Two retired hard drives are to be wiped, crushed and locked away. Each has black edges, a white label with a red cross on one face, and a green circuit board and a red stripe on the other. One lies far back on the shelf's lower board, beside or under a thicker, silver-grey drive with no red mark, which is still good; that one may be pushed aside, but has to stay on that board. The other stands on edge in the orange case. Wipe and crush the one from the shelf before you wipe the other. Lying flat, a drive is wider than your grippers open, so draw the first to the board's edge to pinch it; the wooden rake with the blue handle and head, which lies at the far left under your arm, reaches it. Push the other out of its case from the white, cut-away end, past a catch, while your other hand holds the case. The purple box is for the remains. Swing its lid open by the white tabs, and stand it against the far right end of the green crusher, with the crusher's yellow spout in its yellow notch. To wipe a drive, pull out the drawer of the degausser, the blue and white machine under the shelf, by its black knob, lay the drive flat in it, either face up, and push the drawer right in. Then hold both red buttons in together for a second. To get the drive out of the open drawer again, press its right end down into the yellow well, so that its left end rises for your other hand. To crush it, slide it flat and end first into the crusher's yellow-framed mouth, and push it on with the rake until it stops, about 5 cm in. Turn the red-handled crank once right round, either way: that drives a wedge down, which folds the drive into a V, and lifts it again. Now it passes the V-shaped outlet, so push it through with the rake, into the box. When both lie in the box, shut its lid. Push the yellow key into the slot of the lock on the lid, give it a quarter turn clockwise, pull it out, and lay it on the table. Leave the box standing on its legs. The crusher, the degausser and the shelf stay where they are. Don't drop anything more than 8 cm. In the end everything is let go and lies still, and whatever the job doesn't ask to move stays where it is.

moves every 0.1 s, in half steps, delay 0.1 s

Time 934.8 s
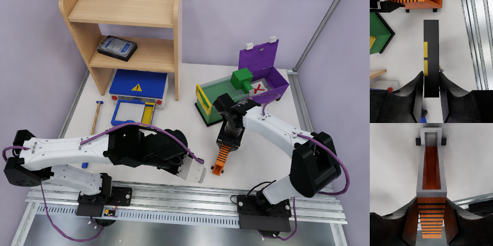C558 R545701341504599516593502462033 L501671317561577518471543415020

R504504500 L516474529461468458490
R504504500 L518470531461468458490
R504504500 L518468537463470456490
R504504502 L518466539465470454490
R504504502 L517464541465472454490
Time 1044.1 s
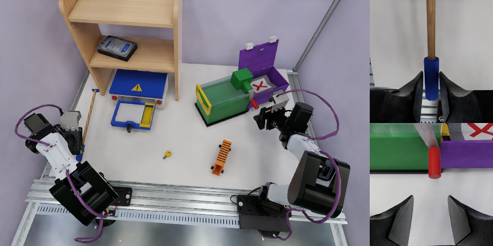C558 R585695379463538585591500540051 L402702342500585552600501498021

L500492504
L498494504
L498494502
L498496502
hold
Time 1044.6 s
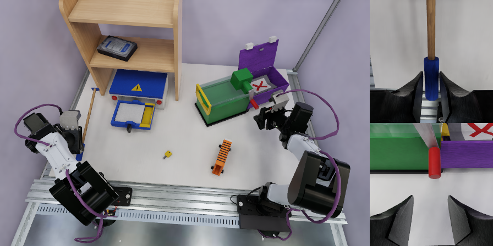C558 R585695379463538585591500540051 L402702343501585553600501498021

hold
hold
L498530498
L496560496500498500490
L496564496
R505472512490508505500 L501572490
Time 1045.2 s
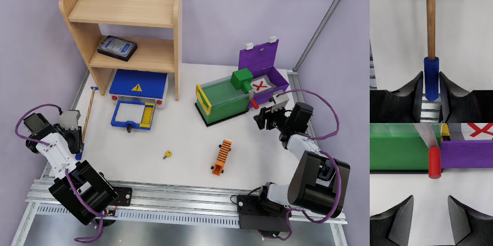C558 R585695379463538585591500540051 L401704344500584554600501498021

R512446525483516511500 L500562496
R514436529481518513500 L498552498
R516420537479522515500 L502548496
R510434529469524520500 L502540496
R503454520467522518500 L504534494
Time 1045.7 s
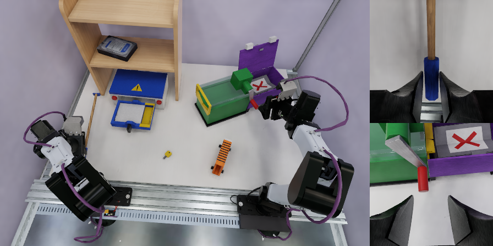C558 R589684385468541586595506532051 L400713343500584554600501499021

R505462522465526520500 L506538492
R505476522461530520500 L507540490
R510486527457534523500 L507544490
R510488533459538523500 L509546489
R510496527459540521500 L507536490
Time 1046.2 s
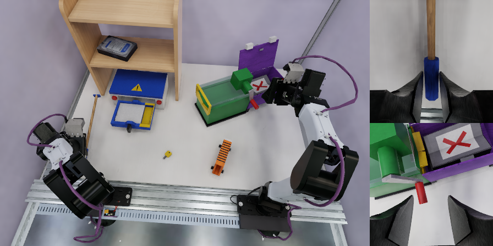C558 R591676391476553581597521514051 L400717344499584554600501499021

R510498525459542521500 L507528490
R508498526461544516500 L507520492498500498540
R508496526461546516500 L509520489498500498540
R507498522463546512500 L511520487498500496540
R507498522463548512500 L513522485496500496516
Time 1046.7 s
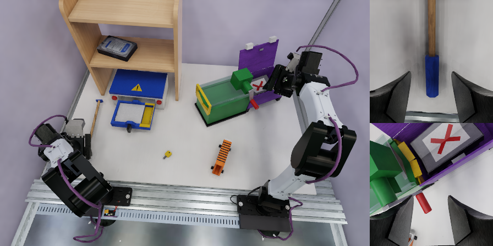C558 R593675399488568572594532486051 L399718344498583555600502499059

R509502517464548508500 L513520485496500496512
R507504516464550508500 L509512489496500498507
R504506508468546504500 L504476498
R504506504470544502500 L502440504500500502500
R504504498474540500500 L502414506
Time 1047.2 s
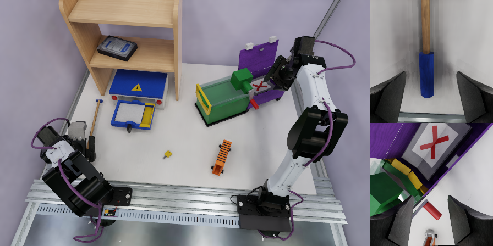C558 R594675405500580560584532456051 L401720342500584553600500500072

R506502500476538499500 L510428535510502507477
R506504500478536497500 L527464556517506509477
R504504500478536495500 L546502569519506509483
R504508496478536493500 L547512573525502509480
R504508494477538491500 L543506578531496508481
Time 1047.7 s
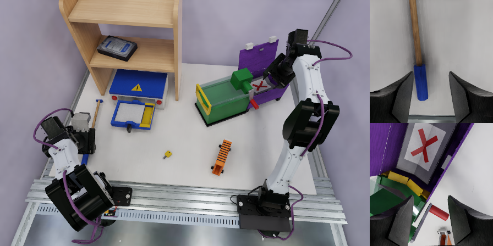C558 R595676407511587548573526436051 L407713350502580560600504492047

R504508492479536491500 L535492582537494508487
R507520490479538489500 L541480582542494505483
R507530488481538487500 L543474576542494501484
R507536486481536485500 L542472568540494500488
R505526488487526487500 L525470555534490498500
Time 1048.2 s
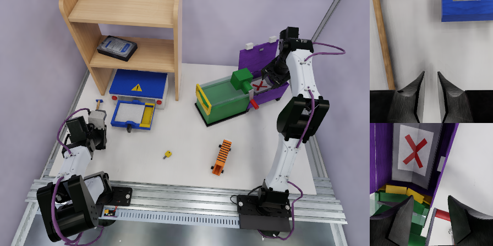C558 R595680409522591536559517421051 L419716361505569572599506487015

R506520492491524487500 L519470545530490496486
R507516492493520486500 L516470537526490496486
R509520491493520486500 L520472533524494497492
R506526492491516489500 L520474529522496497500
R505528490489514489500 L514476525520494497500
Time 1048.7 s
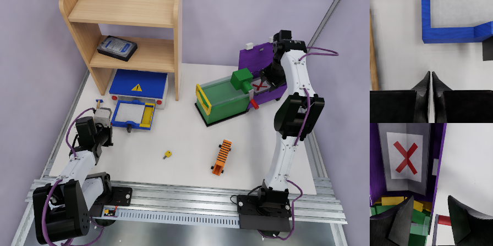C558 R595684409530591530549512414051 L425714366508559580599504488000

R503530490489512489500 L511476523518494499500
R503528488489510489500 L511476521518496499500
R503526488489510489500 L511478521516496499500
R503526488489510491500 L511480519516496499500
R503522488489508491500 L507480518514494499500
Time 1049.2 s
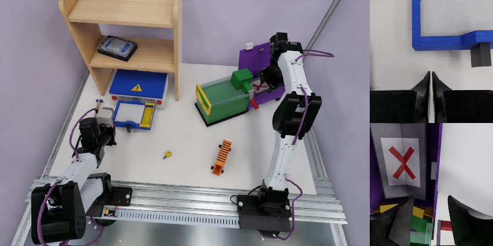C558 R595687409534590527544510411051 L429713368510554584599502487000

R503518486490506493500 L501482516512494501500
R501510486492504493500 L495484514510492501500
R501506486492502493500 L495484512508494502500
R501506486492500493500 L497486510508494502500
R501504486492500493500 L497488510506496502500
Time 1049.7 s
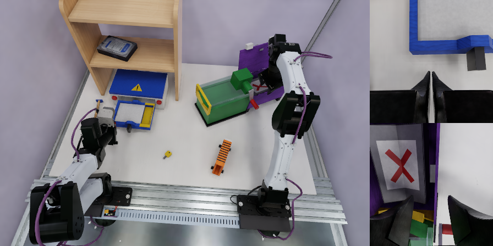C558 R595689409535591524541509409051 L430712369510552585599502487000

R501504488494500492500 L497488510506496502500
R502504492496500494500 L496490506
R502502496 L498494504
L500496502
hold
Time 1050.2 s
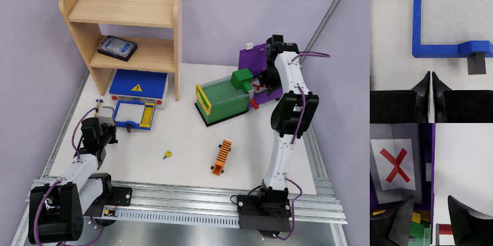C558 R595689408538590522542505409051 L429711370508549587599503490000

hold
hold
hold
hold
hold
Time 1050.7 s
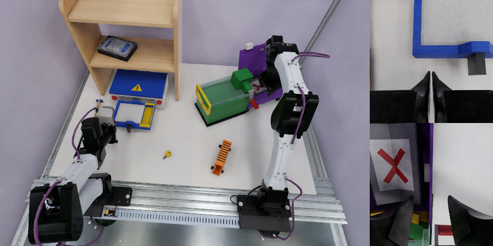C558 R595690407538590521542504409051 L429711370508549587599503490000

hold
R500496502
R500510502 L505498514
R500526502 L510496527
R500538504502500502494 L513496549502500500500
R501532510506500502494 L510488570
R501520518512500501491 L506474594510494501500
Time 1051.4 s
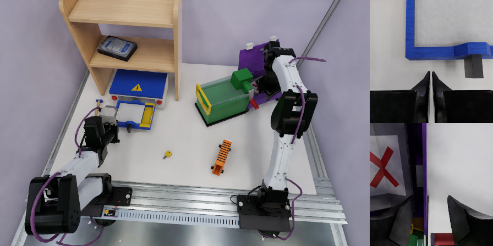C558 R595697405538591516542499409048 L432713372509552585599502488000

R501518520514502501495 L503464610514494501500
R501504520514502501500 L500458592518494501500
R501486522516502501500 L500458598520496501500
R501472522516500501500 L502458602520496501500
R501472518514500501500 L502458594518496501500
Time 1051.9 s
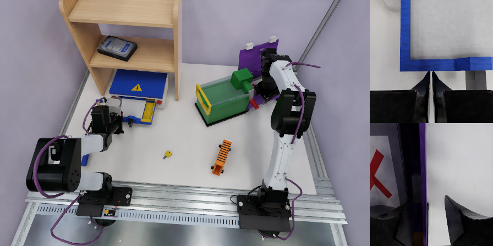C558 R595704405538591516541499409041 L433715383509555583599502488000

R501472514512500501460 L502458602518496501500
R501470516512500501460 L502458604518496499500
R501472512512500501474 L502458594518498499500
R502472502506500500500 L502458592518498499500
R502474502 L499460584518498501500
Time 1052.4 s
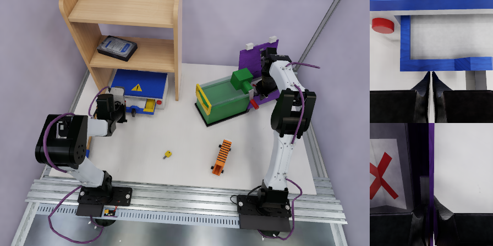C558 R595704407538591519541502409004 L435715397509555583599502488000

R500474502 L501460586518498501500
R500474502 L501460586518498501500
R504466504506498502497 L499460578518496501500
R508460506508498502497 L499460574516496501500
R519456511510498501497 L498460562516496501500
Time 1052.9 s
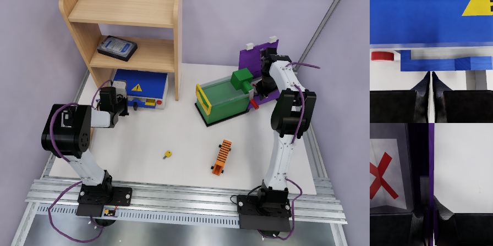C558 R595704407538591519541502409004 L435715406509554583599502488000

R525454517510498501497 L497462550516496501500
R536454524512498503497 L496464536514498499500
R548454531512500501497 L496468532514498499500
R560454536512500499497 L496468532514498499500
R573452542512500495497 L496468532514498499500
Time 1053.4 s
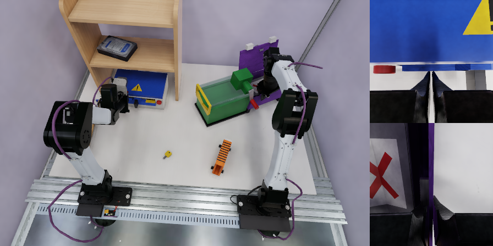C558 R596704407534592518542503409004 L435714409509554584599502488000

R583448545513502491497 L495468510514498501500
R593446550517502491497 L491468491514498501500
R601442552519502491497 L490470469514498499514
R607438552521504489497 L489470453512498499507
R607440552523506487497 L489482453506498500506
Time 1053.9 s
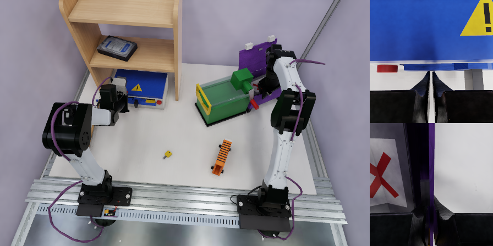C558 R597702408529595514545499411004 L435711408509550586599503488006

R603442548527510482497 L491502448498498500540
R601446546529512482497 L491518448494498500540
R599446544529514482497 L490526442492498500540
R601446544529514480497 L489522447492498500514
R601446544529514480497 L489516455494498500512
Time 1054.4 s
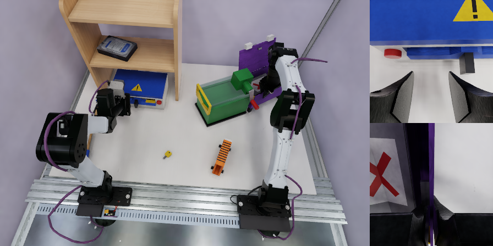C558 R597702409527595514548499412004 L435708402509546588599503489052

R599446544529514480497 L489514457494498500500
R599446544529514480497 L489518457494498500500
R599446544529514480497 L489522455492498500500
R599446544529514480497 L487522459492498500500
R601446544529514480497 L488522465492498500500
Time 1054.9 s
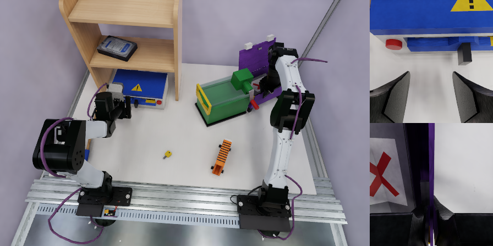C558 R597702409527595514548499412004 L435707399509545589599503489060

R601446544529514480497 L488522471492498500500
R601446544529514480497 L490524471490498501500
R599446544529514480497 L490526473490498501500
R599446544529514480497 L490526473490498501500
R599446544529514480497 L490524475490498501500
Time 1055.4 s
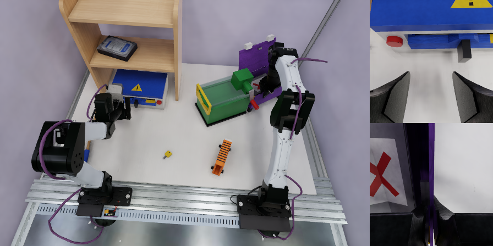C558 R597702409527595514548499412004 L435708397508545589599503489060

R601446544529514480497 L493518482492500500500
R601446544529514480497 L497510490
R601446544529514480497 L502506494
R601446544529514480497 L504504496
R601446544529514480497 L504502498
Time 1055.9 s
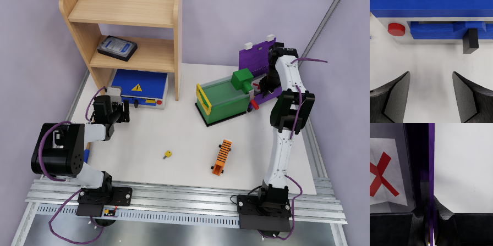C558 R597702409527595514548499412004 L433710395507548587599503490060

R601446544529514480497
R601446544529514480497
R605454546529514480497
R607460548529514480497
R611464549529514480497
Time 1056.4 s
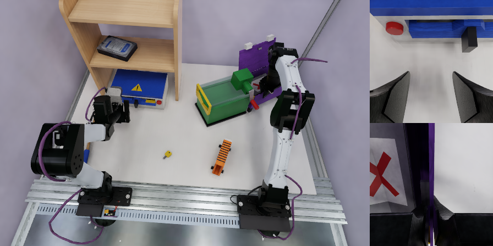C558 R597702409527595514548499412004 L434710394508549587599502490060

R611464549529514480497
R613468549529514480497
R615474551529516480497
R615478549529518480497
R615482549529520480497
R615482547527520480497
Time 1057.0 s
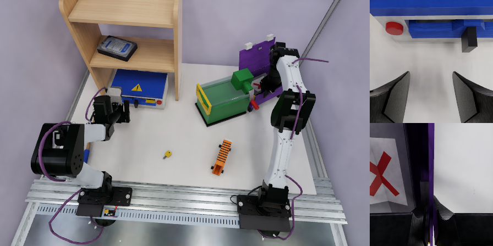C558 R598702410526595515550500414004 L434710394508549587599502489060

R611482547527522480497
R609480545527522478497
R609480545527522478497
R609482545527522478497
R609480545527524478497
R609482545527524478497
R609482543527524478497
R599482540527524478497
R588484537525524478497
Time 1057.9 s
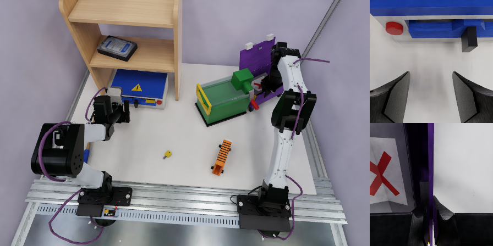C558 R599702410525595516551501414004 L434710394508549587599503489060

R578484531525524478497
R554480527525520478497
R532482524523518481497
R517482523521514483497
R505484524519512485497
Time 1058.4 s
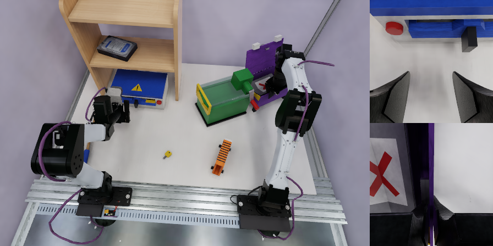C558 R604703409529594518546502411004 L434710394508549587599503489060

R497484522517510487497
R491486519515508487497
R483486517515506489497
R475488516513504491497
R469488516514502493497
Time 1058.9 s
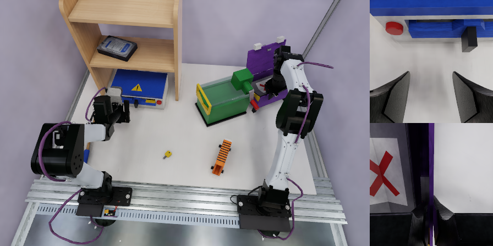C558 R604703407533593518542503409004 L434710394508549587599503489060

R463490516514500493497
R459490515514500495497
R473486524512498497497
R490484533512498499497
R504480540512496499497
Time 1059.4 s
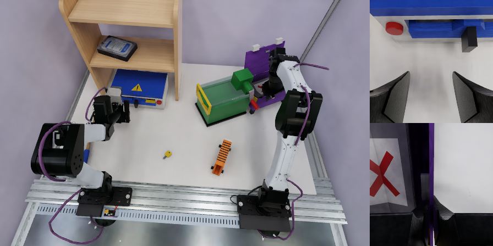C558 R601702405537591518540502408004 L434710394508549587599503489060

R513476543512496499497
R521474549512496499497
R529478552514498499497
R532482562516498499497
R536482566520500499497
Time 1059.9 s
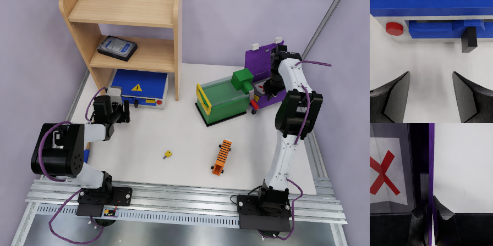C558 R602700404536592516543499410005 L434710394508549587599503489060

R542482570522502499497
R547482573524504499497
R547480573524504499497
R545480573524506497497
R538480572526504496497
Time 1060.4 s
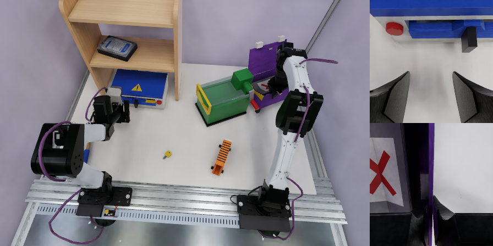C558 R607698406535593514544497410005 L434710394508549587599503489060

R528480566526504496497
R524480565526504496497
R526478567526504496497
R530478570528504496497
R532478570530504496497
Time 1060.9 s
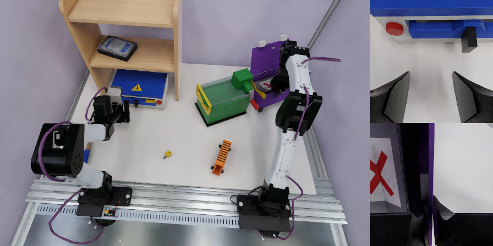C558 R610698407534593513544496410005 L434710394508549587599503489060

R528480566530504496497
R524480563528504496497
R518480565528504496497
R516480567530504496497
R516482567530504496497
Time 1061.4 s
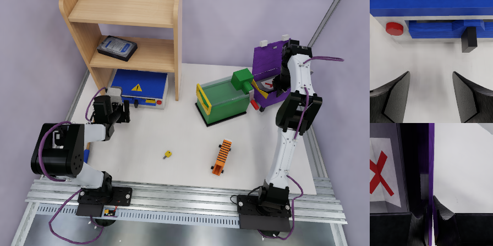C558 R612697407534593512544495410005 L434710394508549587599503489060

R514482563530504496497
R514482559528504496497
R513484551524504497497
R511488541520504497497
R508492532516504497497
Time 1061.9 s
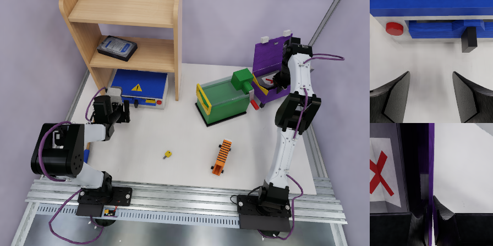C558 R612696412535592519544501410005 L434710394508549587599503489060

R505496520510504499497
R503498512506502500497
R500500504
hold
hold
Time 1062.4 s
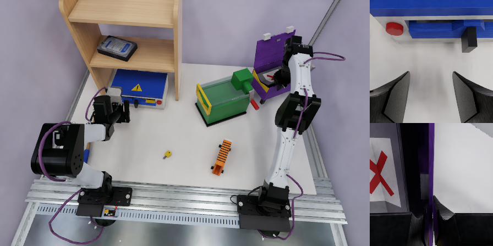C558 R613695415536590523542506409005 L434710394508549587599503489060

hold
hold
hold
R500502496
R500500496
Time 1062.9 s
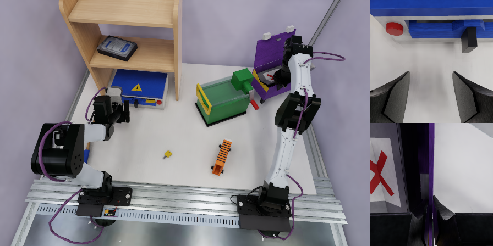C558 R613696416536590523542507409005 L434710394508549587599503489060

hold
R500496498
R500496498
R497496484500514500497
R492494472500530500497
R490490461502544500497
R489468451504550496497
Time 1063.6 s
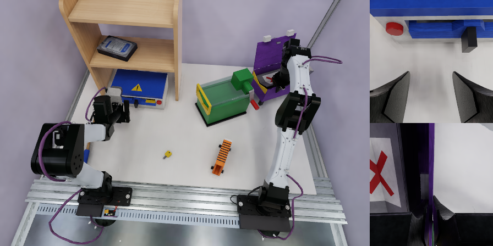C558 R613701414535592519536505407005 L434710394508549587599503489060

R493444446507556492497
R492444434504558492497
R487446425501558490497
R481450415499558490497
R472454404497554488497
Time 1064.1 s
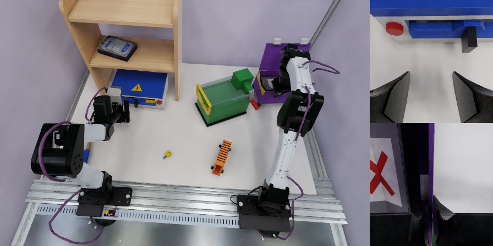C558 R610701408537592508504507400005 L434710394508549587599503489060

R466456396495550486497
R470466402493542486497
R476474409493536484497
R494486432491524483497
R505500450491516483497
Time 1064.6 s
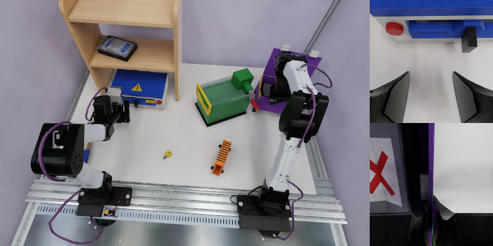C558 R602700395536593498476507403005 L434710394508549587599503489060

R512506465489506483497
R512512469489502483497
R514508469487500485497
R514508467485498485497
R514506467485496485497
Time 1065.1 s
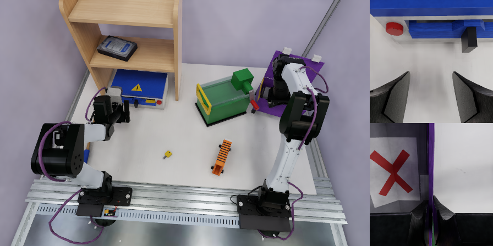C558 R602701394537593497470509405005 L434710394508549587599503489060

R514506467483496485497
R514506467483496485540
R514506467483496485540
R510508461481496487540
R496530442468494498509
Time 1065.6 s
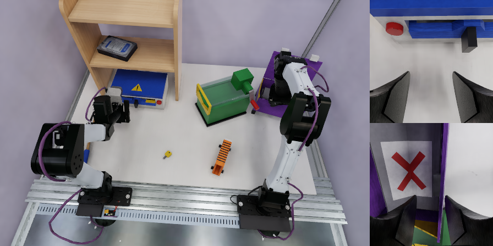C558 R605697398543590505470520407043 L434710394508549587599503489060

R486552437460494504505
R482556439460494508500
R482550443462496508500
R485544451468496508500
R484482467476494505500
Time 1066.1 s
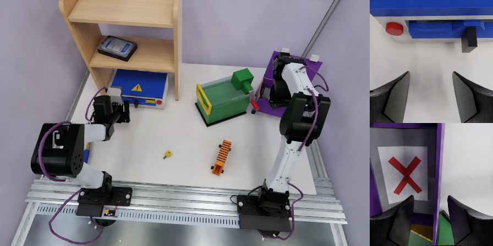C558 R605699395545589500471514405050 L434710394508549587599503489060

R483418487486490505500
R485384515496478498500
R490378531504468492500
R493412520501458488500
R501440518497454484500
